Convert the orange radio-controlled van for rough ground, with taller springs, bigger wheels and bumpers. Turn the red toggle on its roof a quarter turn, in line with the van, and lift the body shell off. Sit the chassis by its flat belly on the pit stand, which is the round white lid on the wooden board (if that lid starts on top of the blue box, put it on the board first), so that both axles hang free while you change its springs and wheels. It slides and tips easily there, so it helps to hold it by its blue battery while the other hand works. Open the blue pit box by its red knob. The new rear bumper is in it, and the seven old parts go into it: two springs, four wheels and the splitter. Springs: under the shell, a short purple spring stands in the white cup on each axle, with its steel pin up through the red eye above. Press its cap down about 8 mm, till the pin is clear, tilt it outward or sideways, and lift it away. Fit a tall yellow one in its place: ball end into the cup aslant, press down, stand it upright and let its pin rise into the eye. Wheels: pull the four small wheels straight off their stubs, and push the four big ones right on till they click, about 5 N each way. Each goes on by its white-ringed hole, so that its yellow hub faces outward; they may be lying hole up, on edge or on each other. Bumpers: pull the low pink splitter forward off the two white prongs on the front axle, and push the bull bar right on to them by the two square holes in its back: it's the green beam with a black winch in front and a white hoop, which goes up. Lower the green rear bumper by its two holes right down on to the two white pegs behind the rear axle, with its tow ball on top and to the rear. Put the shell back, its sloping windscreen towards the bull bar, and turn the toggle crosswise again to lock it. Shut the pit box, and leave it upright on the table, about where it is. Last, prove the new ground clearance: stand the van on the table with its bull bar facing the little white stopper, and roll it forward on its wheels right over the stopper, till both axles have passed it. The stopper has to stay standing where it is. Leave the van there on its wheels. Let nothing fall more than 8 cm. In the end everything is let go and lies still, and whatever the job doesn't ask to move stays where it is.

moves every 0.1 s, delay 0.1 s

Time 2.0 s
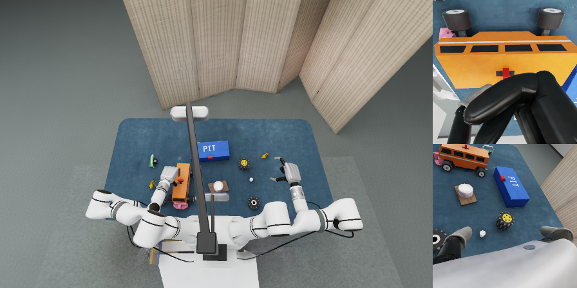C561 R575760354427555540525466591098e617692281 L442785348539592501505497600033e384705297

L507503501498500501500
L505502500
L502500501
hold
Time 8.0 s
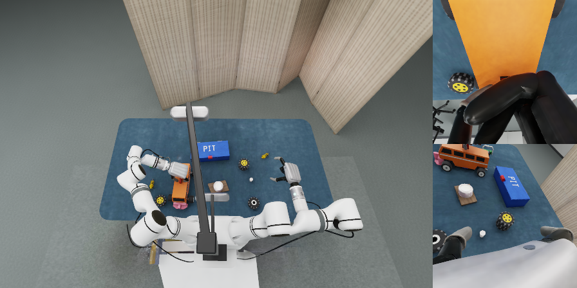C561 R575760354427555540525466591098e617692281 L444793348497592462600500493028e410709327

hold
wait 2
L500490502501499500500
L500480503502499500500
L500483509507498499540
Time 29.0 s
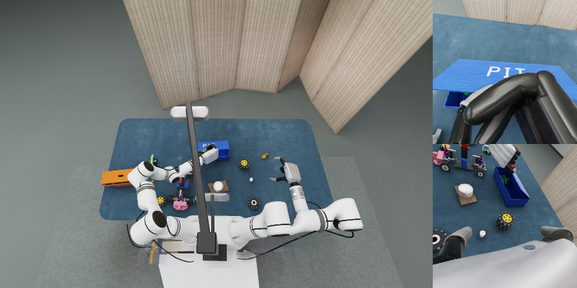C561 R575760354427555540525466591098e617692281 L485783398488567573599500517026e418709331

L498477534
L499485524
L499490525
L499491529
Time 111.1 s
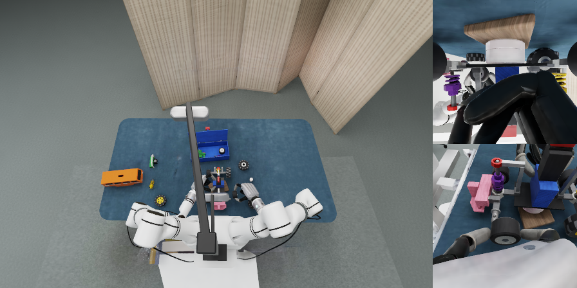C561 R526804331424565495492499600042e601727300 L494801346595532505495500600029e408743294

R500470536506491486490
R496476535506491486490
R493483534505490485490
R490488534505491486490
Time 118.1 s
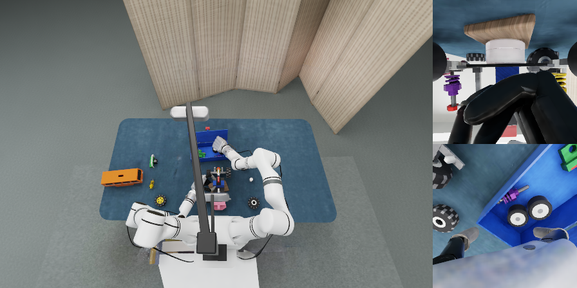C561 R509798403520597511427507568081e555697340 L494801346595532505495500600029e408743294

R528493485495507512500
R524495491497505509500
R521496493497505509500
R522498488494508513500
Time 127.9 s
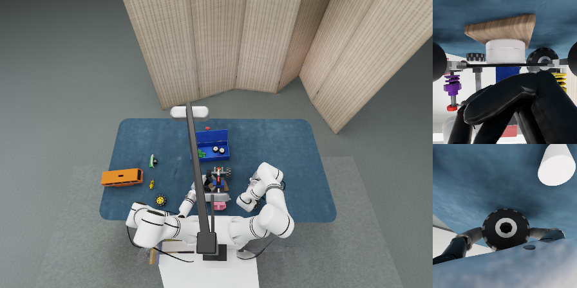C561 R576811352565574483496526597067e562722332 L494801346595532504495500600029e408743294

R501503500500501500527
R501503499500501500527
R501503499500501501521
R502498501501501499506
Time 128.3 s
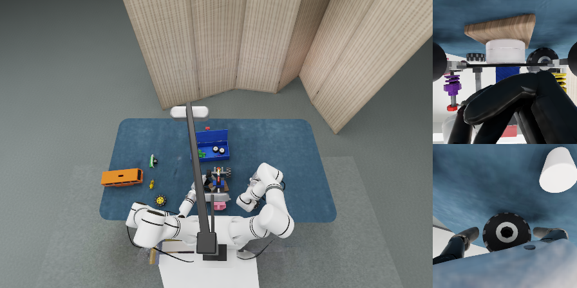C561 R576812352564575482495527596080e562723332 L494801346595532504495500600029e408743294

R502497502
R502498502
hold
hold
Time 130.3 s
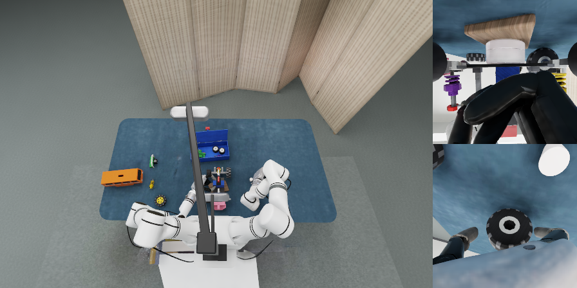C561 R576809352552583482495524597082e569717333 L494801346595532504495500600029e408743294

R504496501502502518500
R504497501502502518500
R504498500501502519500
R504498500501502518500
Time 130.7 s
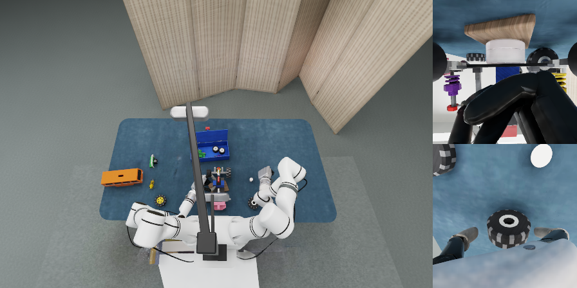C561 R576807352526595483493520598082e583707330 L494801346595532504495500600029e408743294

R505498500502502517500
R504499500502502518500
R505499500502501518500
R506499501502501517500
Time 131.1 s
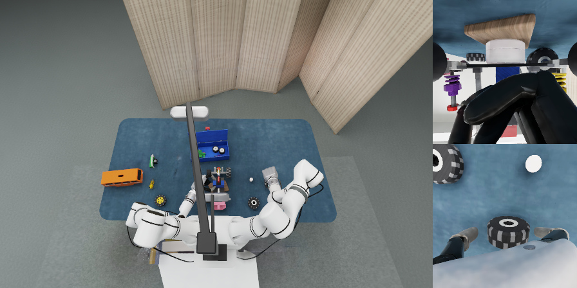C561 R577807352498599485492515599082e596700323 L494801346595532504495500600029e408743294

R505499500501501517500
R505499499501501517500
R505500499502501517500
R505500500502501516500
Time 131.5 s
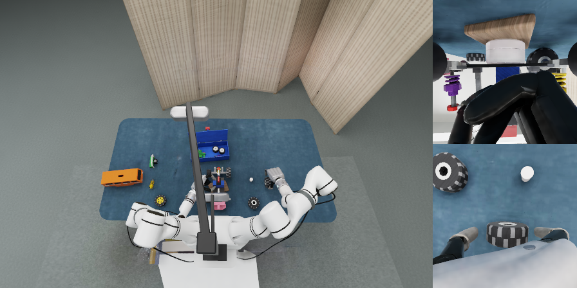C561 R577807352473595487492511599082e604696314 L494801346595532504495500600029e408743294

R505501500502501516500
R505501500502501517500
R503505497502500517500
R502506497502500516500
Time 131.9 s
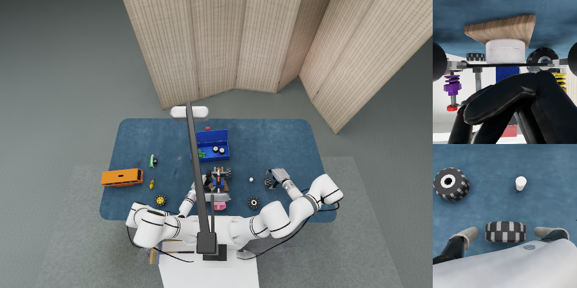C561 R579807353445583492494506600082e609700306 L494801346595532504495500600029e408743294

R502507497502501516500
R501507498502501517500
R500508498502500517500
R500509498502500517500
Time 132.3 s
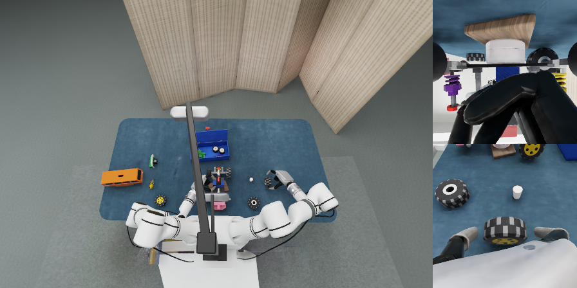C561 R580809353425566496496502600082e609712301 L494801346595532504495500600029e408743294

R499507497501500509500
R497504497
hold
hold
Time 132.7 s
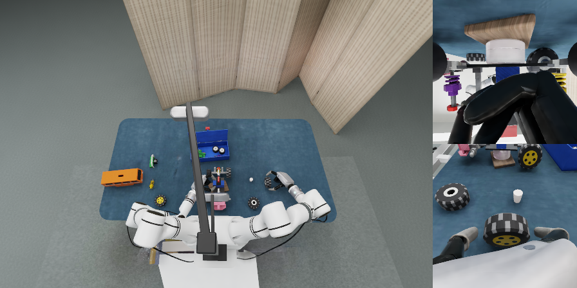C561 R579811352418557497496501600082e606721298 L494801346595532504495500600029e408743294

hold
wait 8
R501503500
R501505501500499500500
R499505500500499501460
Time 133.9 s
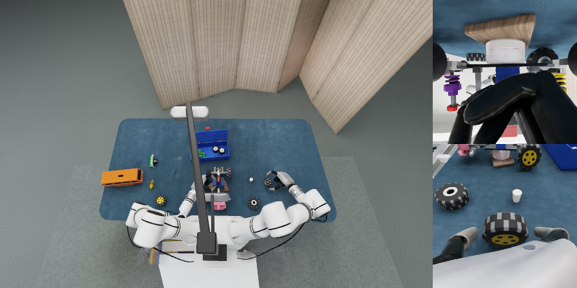C561 R580811353418557497496500600082e605722298 L494801346595532504495500600029e408743294

R498502499500499501460
R498501498500499500460
R498500499500500500460
R499500499500500500460
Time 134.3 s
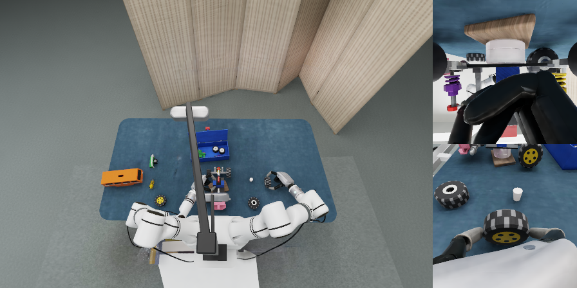C561 R580812352418557496495501600067e605723298 L494801346595532504495500600029e408743294

R500500500500500500460
hold
hold
hold
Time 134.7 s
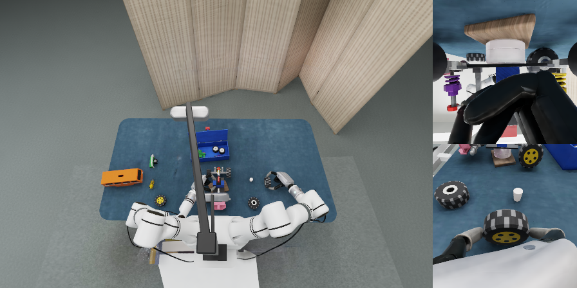C561 R580812352418557496495500600067e605723298 L494801346595532504495500600029e408743294

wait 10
R498490499
R497481498
R487480494
R477486488
R469488484499501502490
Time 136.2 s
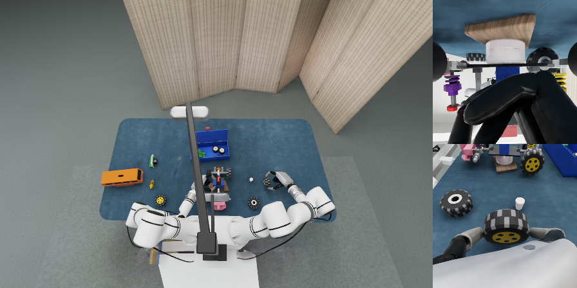C561 R575806350419558496495500600067e608716299 L494801346595532504495500600029e408743294

R483492492
R483494491
R476494487499502499490
R467492483
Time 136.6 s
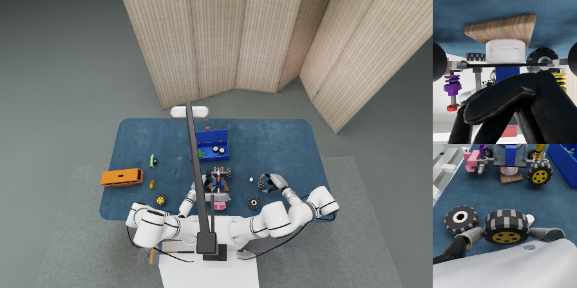C561 R565803345418558496495500600067e610712298 L494801346595532504495500600029e408743294

R481494491
R482497491
R476500487
R466499483499502502490
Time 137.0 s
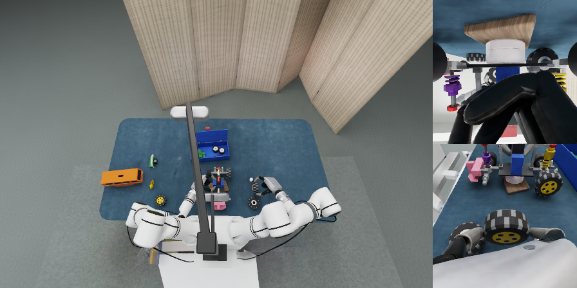C561 R557802341419558496496501600067e611711297 L494801346595532504495500600029e408743294

R478498490499502502490
R479500490
R474505487
R465505483499501502490
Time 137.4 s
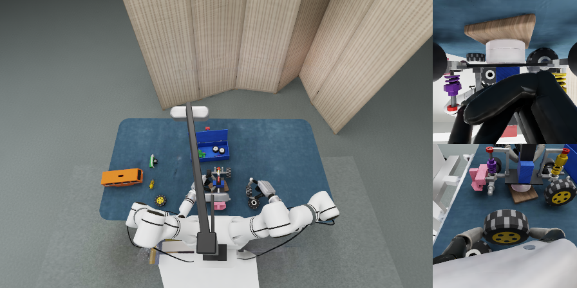C561 R548802335419558497498501600067e610715294 L494801346595532504495500600029e408743294

R478502490
R481503492
R480505491
R477505489499501502490
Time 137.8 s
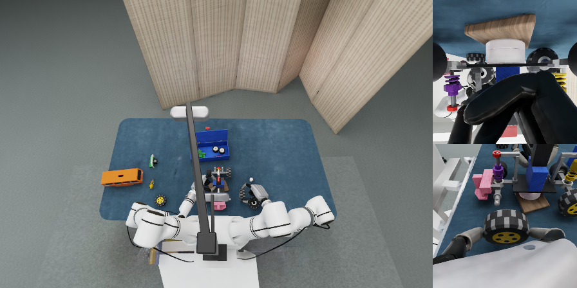C561 R536804329418558497498502600067e608722290 L494801346595532504495500600029e408743294

R482504492
R486504493
R489503494
R492504496
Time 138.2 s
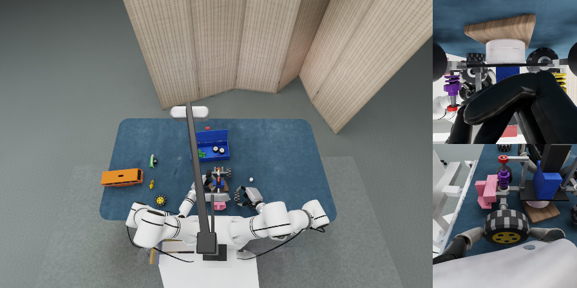C561 R529806326417556498499502600067e605728288 L494801346595532504495500600029e408743294

R494505498
R495506499
R495506499
R495506499
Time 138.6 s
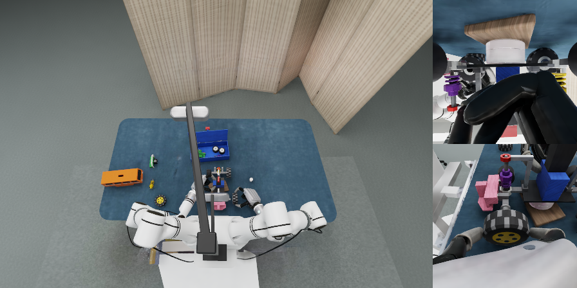C561 R527808325417556498499503600067e603730287 L494801346595532504495500600029e408743294

R496504499
R498502500
hold
hold
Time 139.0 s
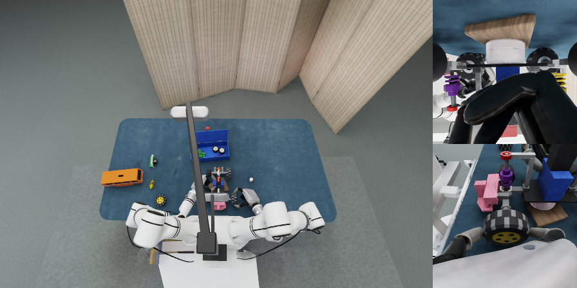C561 R526809325417556498499503600067e602732286 L494801346595532504495500600029e408743294

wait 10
R497500499500502500490
R494501498
R491499499
R491499501
R490499501
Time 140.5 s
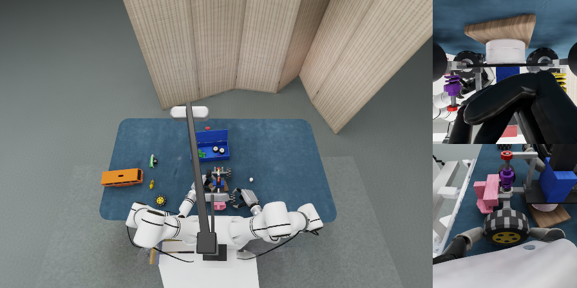C561 R523809325418557499500503600067e601734285 L494801346595532504495500600029e408743294

R491499500
R492498500
R492499500
R491499499
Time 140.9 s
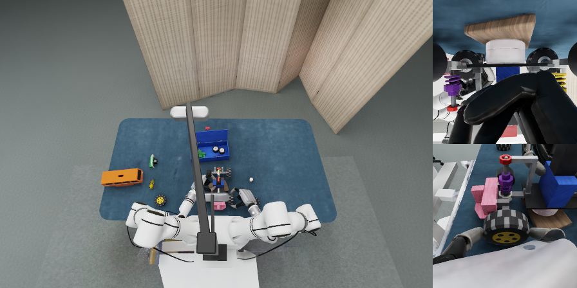C561 R520809325418557499501502600067e599735285 L494801346595532504495500600029e408743294

R491499500
R493499500
R497499500
R497498499
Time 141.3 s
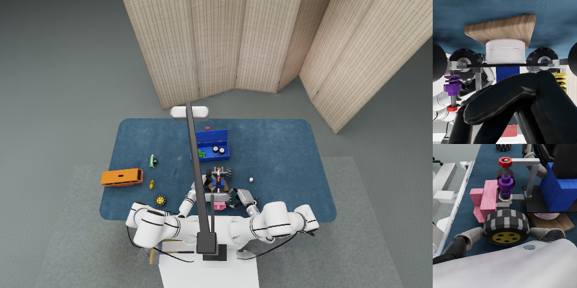C561 R518810325418557499501503600067e598737285 L494801346595532504495500600029e408743294

R497498499
R497498500
R497498500
R497498499
R497498500
R497498500
R498499500
R498499500
R498498500
R498499500
R498499500
R498499500 L499501501501499500526
R498499500 L499501501501499500526
R498499500 L498501501500499500518
R502500501 L500495503501499499505
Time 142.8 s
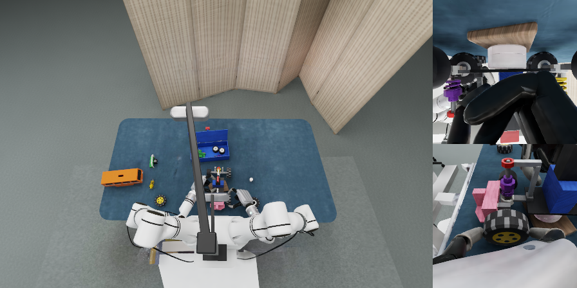C561 R517809324417556498500503600067e598737285 L494803345594533504495500600042e409743293

R502500501 L500496503
R502500501 L499497503
R502501500 L499498502
R502501500 L489493501
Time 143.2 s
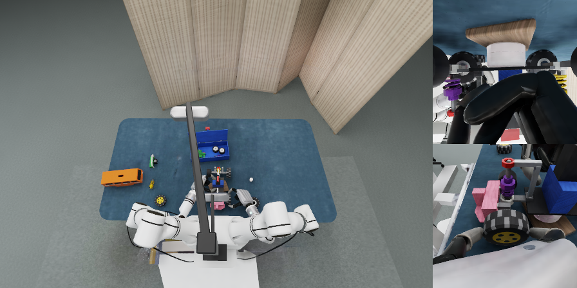C561 R517809325417556499500503600067e598737285 L494802345595532505495500600044e408743293

L478488501
L471484502501501502500
L473482502501503504500
R501501500500501500527 L483488508503507510508
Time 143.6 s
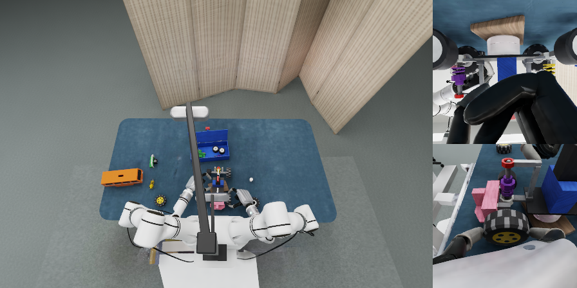C561 R517809325417556499501503600067e598737285 L485796346594533505495499600044e401737295

R501500500500501500527 L491496512505510515507
R499500500500500500519 L496498515505511515505
R498500499500499500506 L496500515505511515500
L497500516505511515500
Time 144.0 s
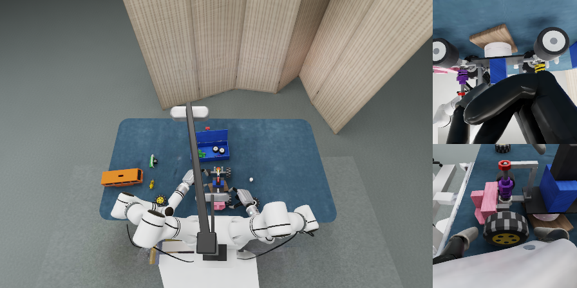C561 R518809325417556500501502600082e598737284 L481795351586551495510493599048e397727302

L497501517505511516500
L496500520505511516500
L495500522505511515500
R513496500 L494501526505512516500
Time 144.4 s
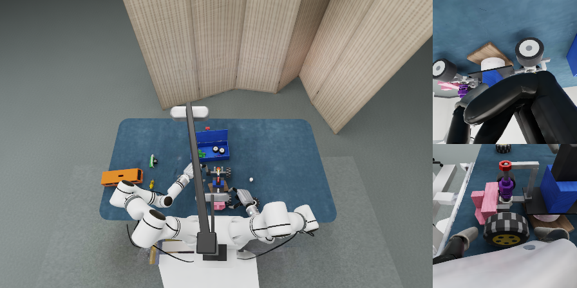C561 R518809325417556500501502600082e598736285 L479795358570570487527490596048e398718313

R527492501 L493502529505512516500
R531485509500501502500 L493501531505510514500
R525478515500500504500 L492502529504508512500
R521474517500499504500 L492502528504507511500
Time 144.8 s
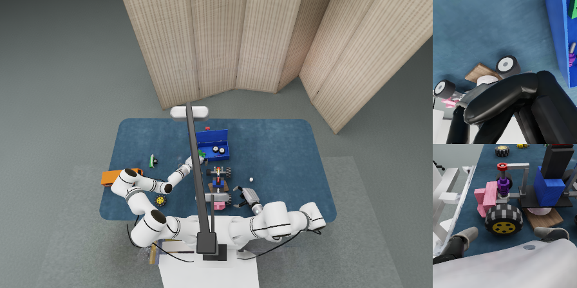C561 R526804327415553499501503600082e603730287 L476796370552584483543492590048e403708322

R509482524501500507500 L492502532504507511500
R496490531501500510500 L492502535504508511500
R490494532501499510500 L491502535504508511500
R481497527500500508465 L490502535504508512500
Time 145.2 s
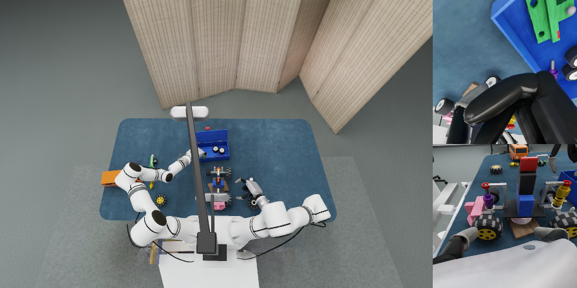C561 R527797337409542499501503600082e605724293 L473797383537591483553495585048e408703327

R473500520500500506465 L491503535504508512500
R467500517500500506487 L492503535504508511500
R480500511500500504500 L495503521503505507500
R483503506 L497502507502502504500
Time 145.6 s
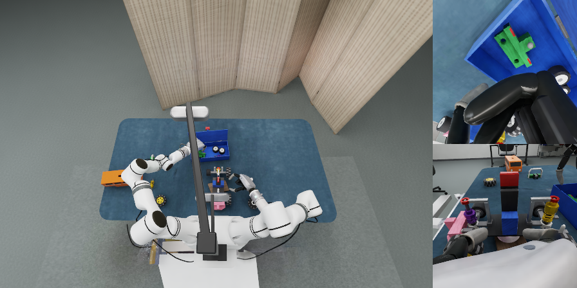C561 R517797345406534499500503600051e600729299 L469798396522596485561499579048e414702330

R482506505500500501500 L500502498
R481504504
R486505502
R489506502
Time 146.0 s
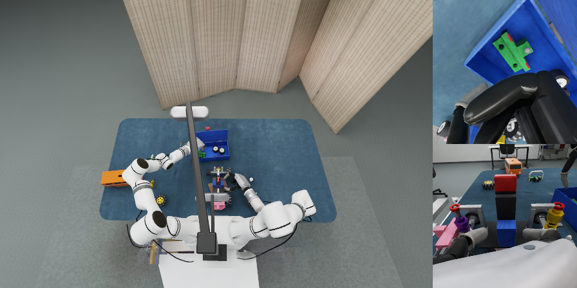C561 R510799346405532499500503600051e596733300 L469798397520597485562499579048e415702331

R489505501
R492504501
R496502501
hold
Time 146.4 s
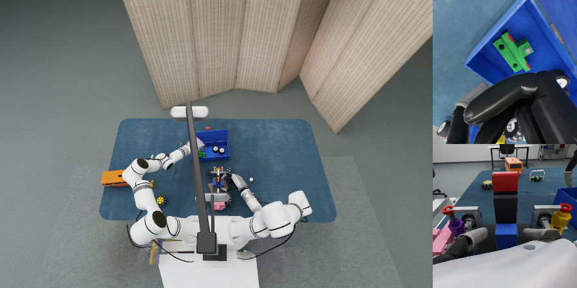C561 R506800346405532498500503600051e593736300 L469798397520597485562499579048e415702331

R501500501500501500460
R501500501500501500460
R500500501500500500476
R500500501500500500476
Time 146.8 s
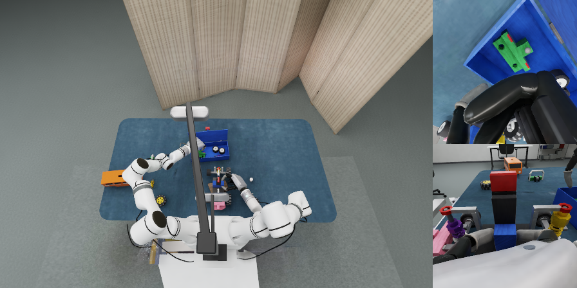C561 R506801346405532499500503600029e593736300 L469798397520597485562499579048e415702331

R500500501500500500476
hold
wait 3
R500499501500497500490
R500497501500494500490
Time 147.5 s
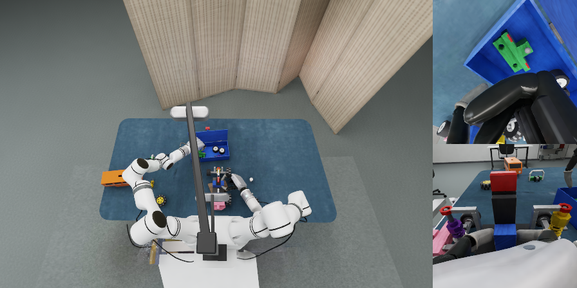C561 R506801347405532498499504600029e593735301 L469798397520597485562499579048e415702331

R500498502502488500490
R499499503502482501490
R499500504503479499490
R500500504504479498490
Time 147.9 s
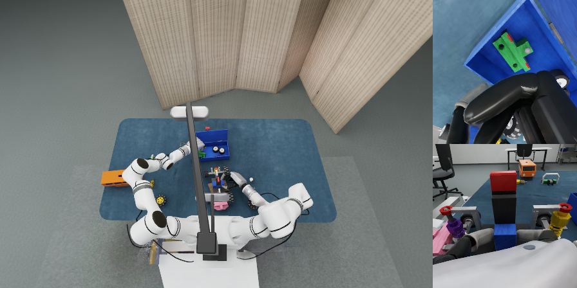C561 R505800347407530481481504598029e593730308 L469798397520597485562499579048e415702331

R500501502503485499490
R500503501503490499490
R500503500501495499490
R500503500
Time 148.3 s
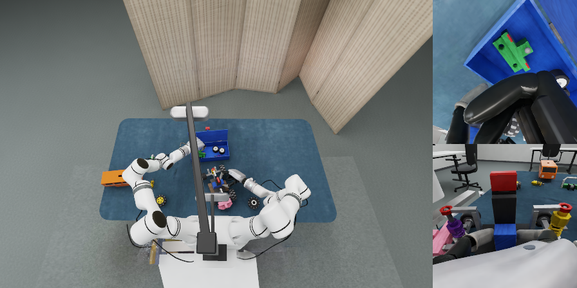C561 R505800349412531465463501593029e591725316 L469798397520597485562499579048e415702331

R501503499
R501503498
R501503498
R501502498
R501502499
R501502499
